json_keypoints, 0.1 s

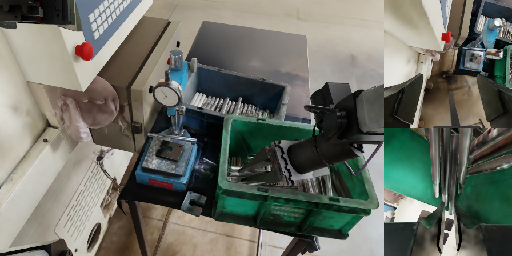R 259 -62 140, 14 62 -77, -87 -30 -39, 13. L 275 257 427, 82 -1 -58, 1 -100 2, 87. Camera -78 37 617, 68 3 -73, 8 -100 3
{"right": {"points": [242.4, -135.7, 232.8, 273.6, -56.8, 146.4, 244.7, -66.6, 133.3]}, "left": {"points": [177.0, 257.6, 496.0, 275.5, 203.3, 428.1, 274.6, 310.3, 425.7]}}

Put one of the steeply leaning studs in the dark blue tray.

{"right": {"points": [232.4, -128.6, 224.4, 255.1, -49.4, 135.4, 225.1, -60.7, 124.2]}, "left": {"points": [176.9, 257.5, 496.2, 275.5, 203.2, 428.4, 274.7, 310.1, 426.0]}}
